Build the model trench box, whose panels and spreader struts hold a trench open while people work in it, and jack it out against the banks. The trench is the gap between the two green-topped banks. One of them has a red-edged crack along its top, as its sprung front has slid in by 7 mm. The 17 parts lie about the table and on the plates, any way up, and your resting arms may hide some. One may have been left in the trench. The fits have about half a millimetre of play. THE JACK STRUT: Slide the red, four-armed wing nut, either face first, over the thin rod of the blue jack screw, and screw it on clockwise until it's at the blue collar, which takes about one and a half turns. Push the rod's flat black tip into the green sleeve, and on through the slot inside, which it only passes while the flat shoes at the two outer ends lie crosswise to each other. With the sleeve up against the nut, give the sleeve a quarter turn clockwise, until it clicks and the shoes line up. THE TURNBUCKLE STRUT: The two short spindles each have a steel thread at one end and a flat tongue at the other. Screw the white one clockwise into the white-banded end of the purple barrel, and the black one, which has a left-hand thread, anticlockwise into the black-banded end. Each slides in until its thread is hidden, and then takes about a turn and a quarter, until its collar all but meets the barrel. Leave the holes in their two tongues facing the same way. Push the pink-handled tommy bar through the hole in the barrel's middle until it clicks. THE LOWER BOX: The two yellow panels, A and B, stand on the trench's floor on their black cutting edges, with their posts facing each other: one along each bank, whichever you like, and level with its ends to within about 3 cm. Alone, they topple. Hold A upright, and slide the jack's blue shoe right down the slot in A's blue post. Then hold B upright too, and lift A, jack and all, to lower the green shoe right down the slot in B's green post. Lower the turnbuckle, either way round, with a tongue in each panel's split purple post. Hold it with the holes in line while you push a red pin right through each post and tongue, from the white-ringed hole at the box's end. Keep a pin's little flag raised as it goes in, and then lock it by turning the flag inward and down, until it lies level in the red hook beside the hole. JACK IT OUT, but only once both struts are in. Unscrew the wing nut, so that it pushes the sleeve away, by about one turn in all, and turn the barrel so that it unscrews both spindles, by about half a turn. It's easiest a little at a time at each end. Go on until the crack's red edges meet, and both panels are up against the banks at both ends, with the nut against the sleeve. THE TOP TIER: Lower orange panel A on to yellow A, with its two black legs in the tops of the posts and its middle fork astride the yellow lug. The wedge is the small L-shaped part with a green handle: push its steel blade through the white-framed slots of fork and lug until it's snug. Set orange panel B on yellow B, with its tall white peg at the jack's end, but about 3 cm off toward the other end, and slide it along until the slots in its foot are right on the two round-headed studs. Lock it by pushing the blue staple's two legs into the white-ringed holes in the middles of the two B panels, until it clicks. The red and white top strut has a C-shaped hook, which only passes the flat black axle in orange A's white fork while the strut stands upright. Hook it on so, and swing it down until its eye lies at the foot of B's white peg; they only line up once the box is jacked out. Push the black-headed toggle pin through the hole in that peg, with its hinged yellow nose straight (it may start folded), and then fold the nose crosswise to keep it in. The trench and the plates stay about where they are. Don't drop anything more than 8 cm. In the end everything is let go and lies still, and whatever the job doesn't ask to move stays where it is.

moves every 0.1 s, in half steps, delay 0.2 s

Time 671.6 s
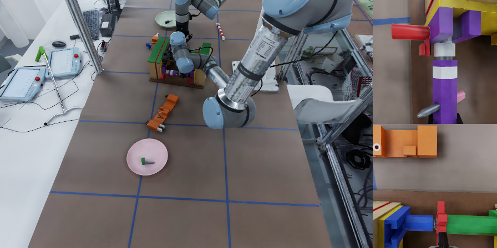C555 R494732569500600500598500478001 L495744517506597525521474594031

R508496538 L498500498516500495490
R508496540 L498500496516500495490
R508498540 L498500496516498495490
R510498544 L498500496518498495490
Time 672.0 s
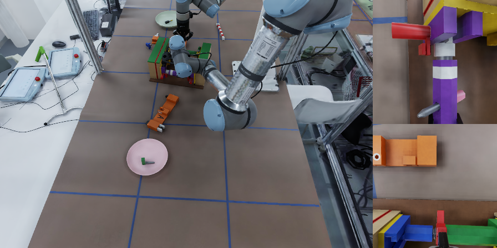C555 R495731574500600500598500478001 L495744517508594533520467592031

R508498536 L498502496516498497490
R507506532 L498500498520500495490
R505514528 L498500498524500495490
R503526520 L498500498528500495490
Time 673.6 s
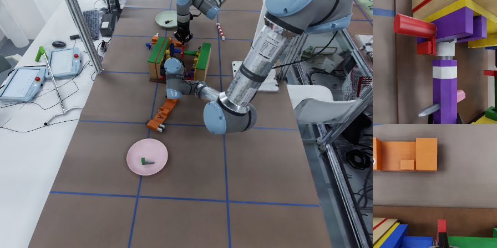C555 R495736576500600500598500478001 L495744518514575564516434574031

R497500474 L498500494508500498490
R497500476 L498500494
R497502478 L498500494
R497502480 L498500494
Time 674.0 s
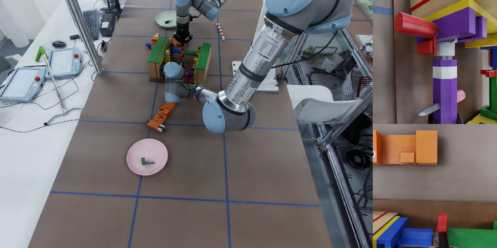C555 R495736573500600500598500478001 L495744519515571568515430570031

R497502482 L498500494
R497502484 L498500494
R497500486 L498500494
R499500488 L498500494
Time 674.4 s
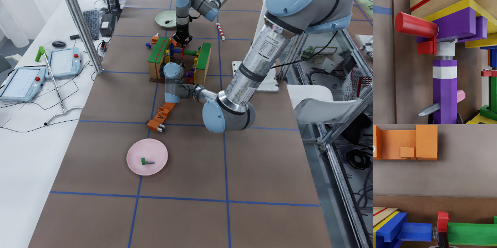C555 R494736571500600500598500478001 L495744519515571569515430569031

R499500488 L498500494
R500500490 L498500496
R500500490 L498502496
R500502490
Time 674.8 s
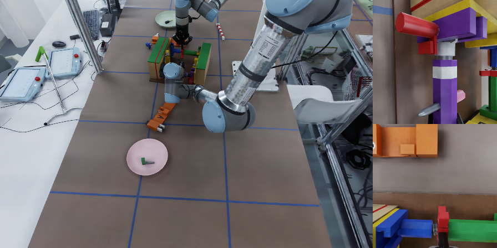C555 R494736569500600500598500478001 L495744518516571569515429569031

R500502490
R500502490
R500500490
R500500490
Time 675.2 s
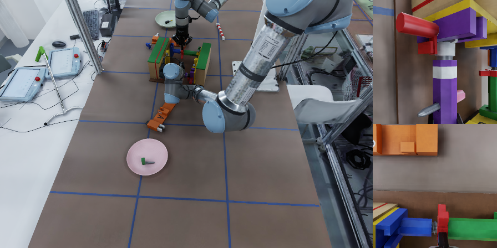C555 R494736568500600500598500478001 L495744518516571569515429569031

R500500490
R498500490
R498502490
R500502492
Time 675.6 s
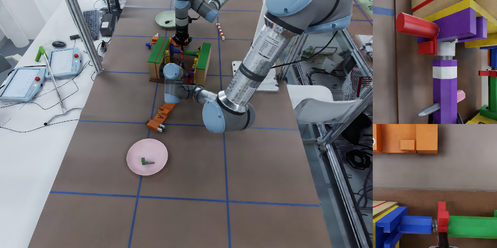C555 R494736567500600500598500478001 L495744518516571569515429569031

R500502494
R500500494
R502500496
hold
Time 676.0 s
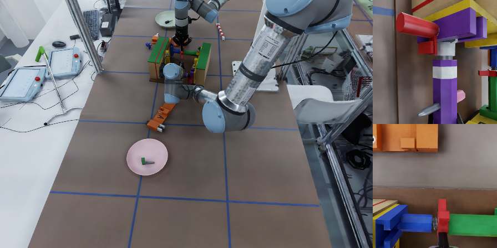C555 R493736566500600500598500478001 L495744518516571569515429569031

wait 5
L500500500506500498490
L500500502512500497490
L500500502518500495490
L502500504520500495490
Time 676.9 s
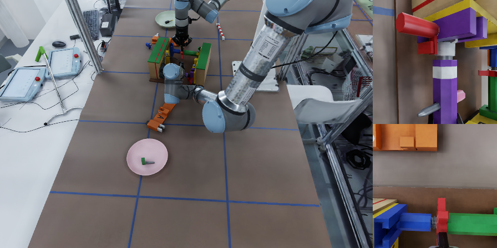C555 R494737566500600500598500478001 L495744518516570569515429569031

L502498504522500495490
L502498504522500495490
L502498502524500495490
L502498502524500495490
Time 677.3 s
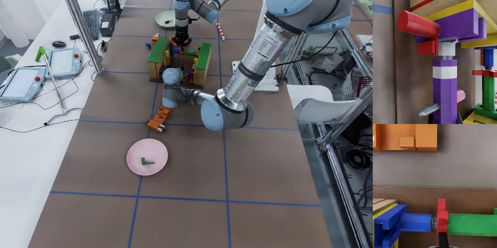C555 R494737566500600500598500478001 L495744518517564575514423563031

L502500502518500495490
L502500502512500497490
L502500504508500498490
L502500504
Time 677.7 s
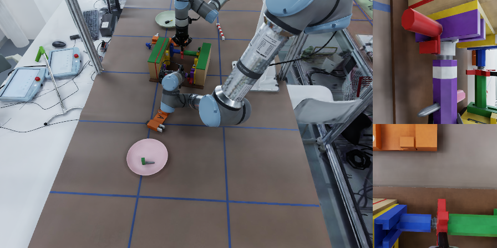C555 R494737566500600500598500478001 L495743518518557580512418555031

L502500504
L502500504
L502500504
L502500504
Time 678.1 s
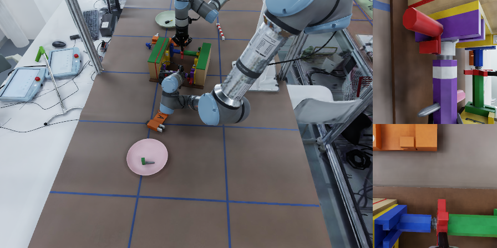C555 R494737566500600500598500478001 L495743517519554582512416553031

L502500506
R498488502 L502500506500500500515
R498476502 L502500506500500500515
R500466504 L502500506500500500515
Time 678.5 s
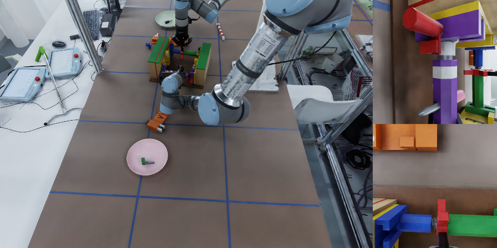C555 R494737566500600500598500478001 L495743517519554582512416553031

R500466504 L502500506500500500515
R503472514 L502502502488500503515
R505482524 L502502500478502505500
R507488532 L504502498470502507500
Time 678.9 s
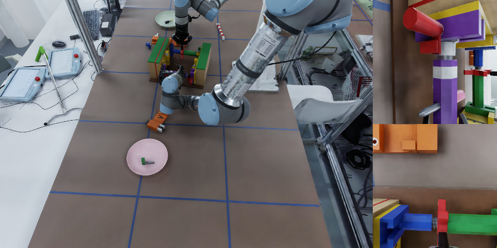C555 R494733567500600500598500478001 L495744517518555582511416553045

R510494542 L504502496464502508500
R510496546 L504502496460502510500
R510498546 L502500496460502510500
R508498536 L502500498468502507500
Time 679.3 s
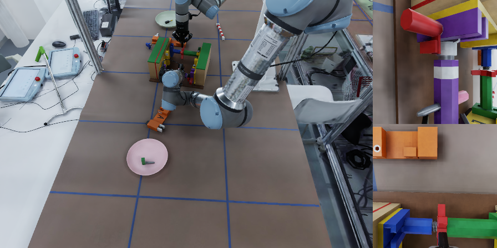C555 R494732570500600500598500478001 L495744517517564575514423562046

R507498532 L504500498470502507500
R507498532 L504500500472500505500
R507498532 L506500500472500505500
R507498532 L506500500472500505500
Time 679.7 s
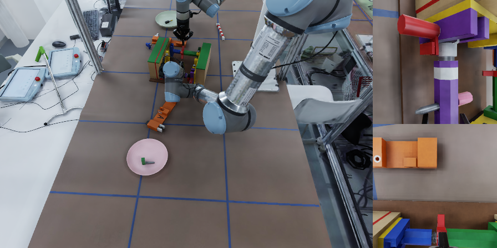C555 R495731575500600500598500478001 L494744516515575565517433573046

R505500524 L506500502478500505500
R505504520 L506502502474502505500
R505510516 L506502502472502505500
R503512514 L506502502470502507500
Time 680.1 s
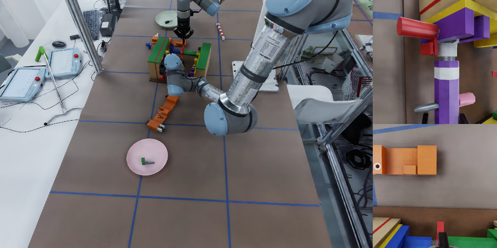C555 R496731578500600500598500478001 L494744516513582556518442580046

R503514512 L506500502472502507500
R502516508 L506498504474500505500
R502516506 L506498504478500505500
R502518504 L506498504480500505500
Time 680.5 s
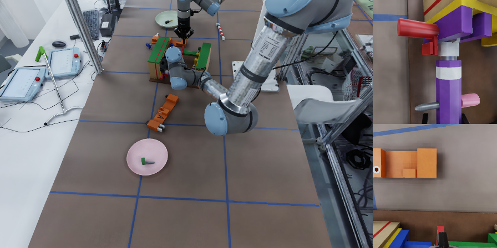C555 R496732580500600500598500479001 L494745516511588546519453586046

R502518502 L504498504482502505500
R502518500 L504498506484502503500
R502516500 L504498506486502503500
R502516498 L504498506486502503500
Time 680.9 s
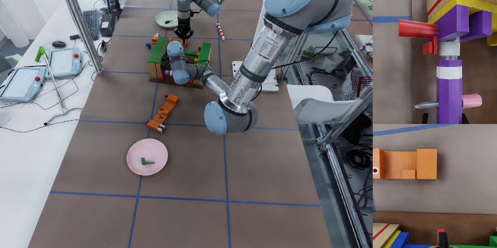C555 R496733581500600500598500479001 L494745515509592539520460590046

R502514498 L506496506488502503500
R502514498 L506496506490500502500
R502510500 L506496506492500502500
R500508498 L506498506492500502500
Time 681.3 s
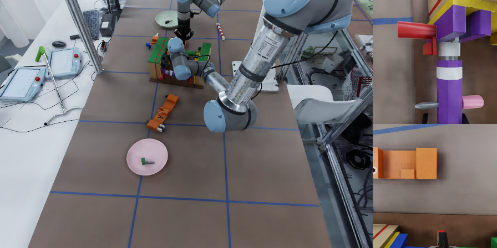C555 R497735581500600500598500478001 L494745515508594532521467592046

R500506496 L504498506490502502500
R500506494 L504498506488502503500
R500504492 L504498506486502503500
R500502490 L506498506486502503500
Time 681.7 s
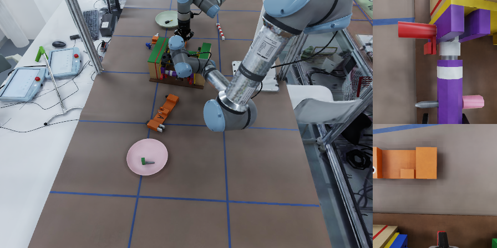C555 R497736581500600500598500478001 L494745515507596529521471593046

R500502490 L506498506486500503500
R500502490 L506498506484500505500
R498502490 L504496506484500505500
R498502490 L504496506488502503500
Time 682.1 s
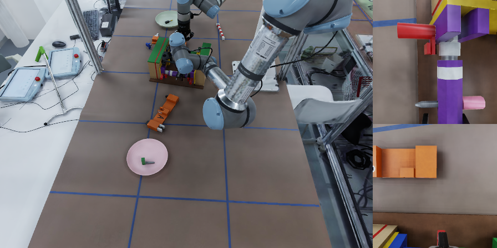C555 R496736580500600500598500478001 L494745515506597523521477595046

R500500492 L504496506492502502500
R500500494 L506496508
R500500496 L506498508498502500460
L506498508500502500460
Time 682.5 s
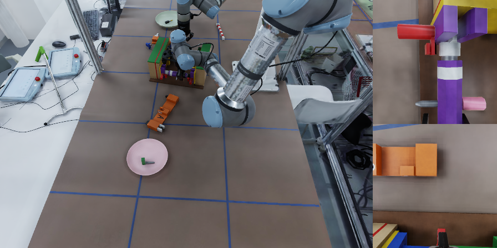C555 R496737579500600500598500478001 L494745515504598518521482596046

L504498506500500500460
L504498504
L502498502500500500462
L500500500500500500469
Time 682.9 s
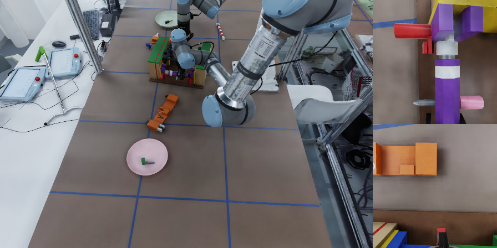C555 R496737579500600500598500478001 L495745515504599517522483596035

L500500500500500500469
L500500500500500500469
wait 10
R500500498
R500500496
R500500494
R500500492
R498500490
R498500490
R498500490
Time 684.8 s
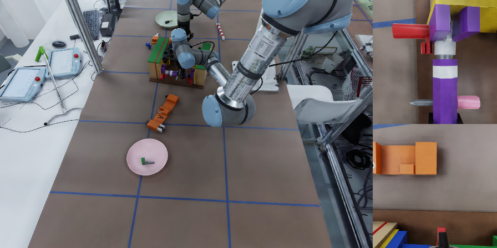C555 R496737578500600500598500478001 L495745516504599517522483596031

R498500490
R500500490
R500500490
R500500490
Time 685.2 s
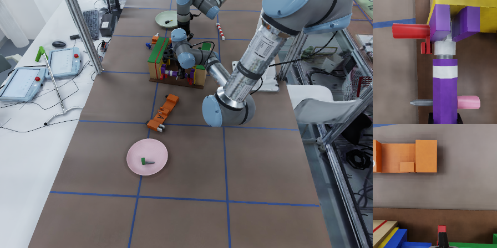C555 R496737577500600500598500478001 L495745516504599517522483596031

R497500488
R497500488
R498500490
R498500490
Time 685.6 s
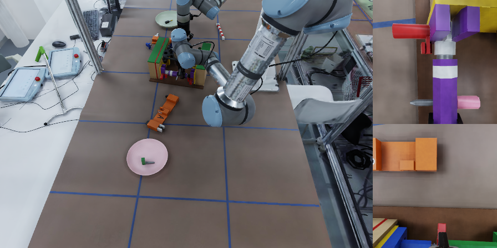C555 R496737576500600500598500478001 L495745516504599517522483596031

R498500490
R500500490
R500500490
R500500490
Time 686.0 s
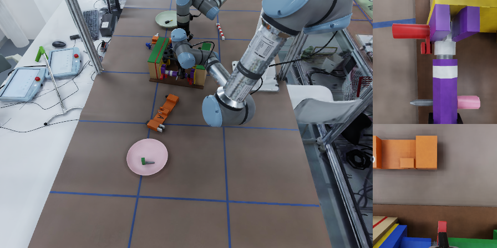C555 R495737576500600500598500478001 L495745516504599517522483596031

R498500490
R498500490
R498500490
R498500490
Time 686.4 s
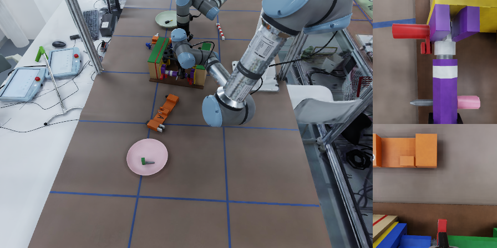C555 R495737575500600500598500478001 L495745516504599517522483596031

R497500488
R499500488
R499500488
R500500490
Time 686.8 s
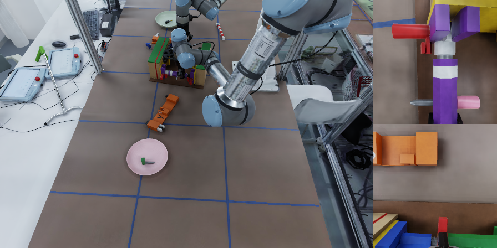C555 R495737574500600500598500478001 L495745516504599517522483596031

R500500490
R498500490
R498500490
R498500490
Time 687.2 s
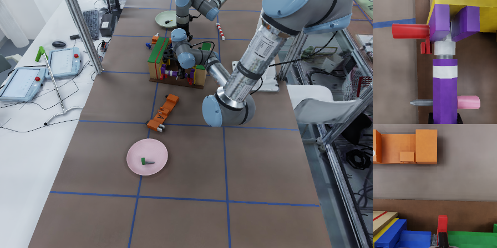C555 R495737573500600500598500478001 L495745516504599517522483596031

R498500490
R498500490
R499500488
R499500488
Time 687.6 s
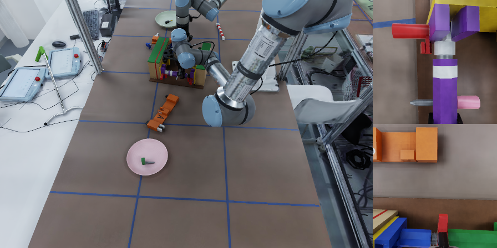C555 R495737572500600500598500478001 L495745516504599517522483596031

R499500488
R499500488
R497500488
R497500488
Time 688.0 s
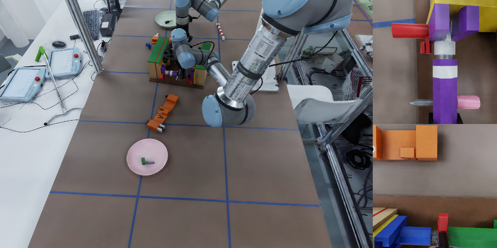C555 R494737571500600500598500478001 L495745516504599517522483596031

R497500488
R498500490
R500500490
R500500490
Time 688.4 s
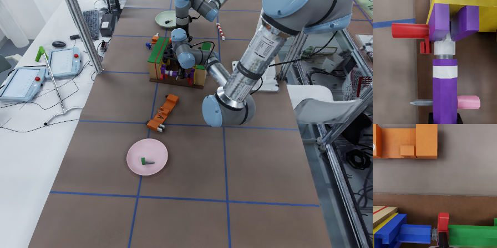C555 R494737570500600500598500478001 L495745516504599517522483596031

R500500500
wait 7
L500500500506500498490
L500500500512500497490
L500500500518500495490
L500502500522500495490
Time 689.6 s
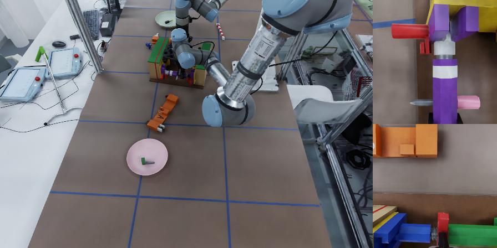C555 R494737570500600500598500479001 L495745516504598517522482596031

L500502500522500495490
L500502500524500495490
L500500500524500493490
L500500500524500493490
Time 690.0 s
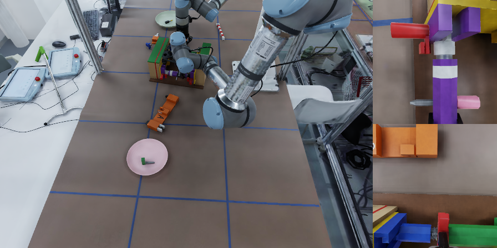C555 R494737570500600500598500479001 L495745516506597524522475594031

L500500500500500500490
L500500500500500500490
L500500498
hold
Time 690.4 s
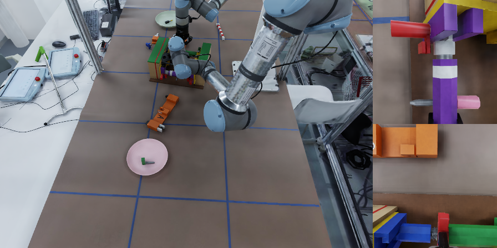C555 R494737570500600500598500479001 L495745516508594532521467592031

hold
hold
hold
hold
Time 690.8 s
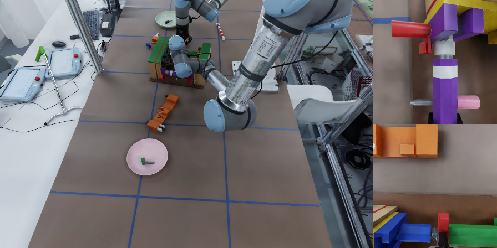C555 R494737570500600500598500479001 L495745516508595531521468592031

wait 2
R502498502 L500500500500500500515
R504496506 L500500500500500500515
R504484506 L500500500500500500515
R504472506 L500500500500500500515
R502464506 L500500500500500500515
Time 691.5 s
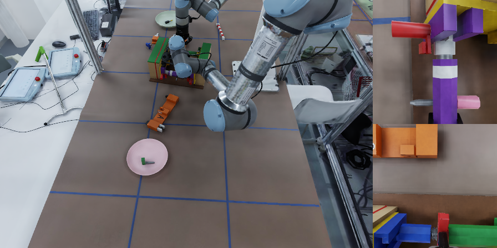C555 R494737570500600500598500478001 L495744516508595531521468592031

R502468504
R502464502 L500496498
R502462500 L500490496
R500456498 L500486494
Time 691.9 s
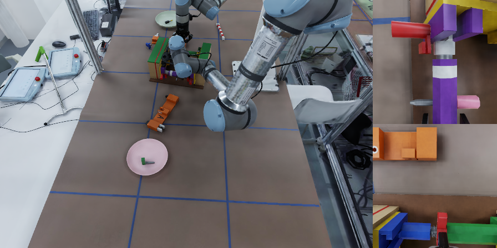C555 R495734570500600500598500478001 L495744516508595531521468592046

R500452498 L498482492
R500450498 L496480490
R500450498 L494480490
R500456510502500500540 L493474488
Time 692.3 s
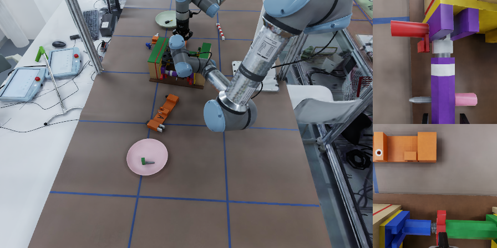C555 R495728570500600500598500478001 L495743516508595531521468592046

R501462520506500500540 L493468486
R501468528508500500540 L493460484
R502472534510500498540 L493456482
R500474538510500498540 L493454480
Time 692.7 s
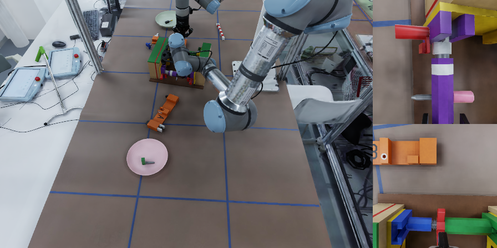C555 R495723571500600501598500478006 L495740515508595531521468592046

R500480542510498498535 L493460482
R500486544508498498521 L493466484
R500492546508498500520 L493470486
R500498550508498500512 L493474488
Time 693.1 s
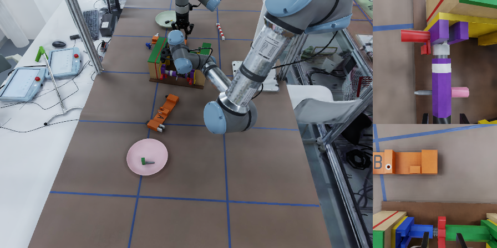C555 R495720576501600505598500478044 L494735513508595531521468592046

R500502552508498500500 L495476488
R500502552508500498500 L496476490
R500502552508500498500 L496478490
R500502544508500498500 L496482490
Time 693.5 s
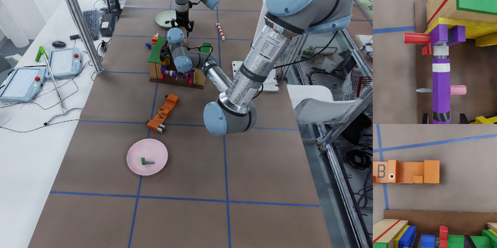C555 R495720581502600509598500479061 L494732512508595531521468592046

R500506544508500498500 L493484488500500502500
R500510542508498500500 L493486484500500506500
R500514544506498500500 L493488480500500508500
R500518546506498500500 L493490478500500510500
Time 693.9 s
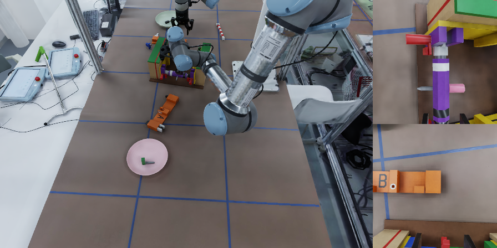C555 R495720586503599511598500479061 L494730511508595531521468592046

R500520548506498500500 L493490476500500510500
R498520546506498498500 L493490478500500510500
R498520546508500498500 L493490478502502510500
R498516540506500498500 L495492482502502508500
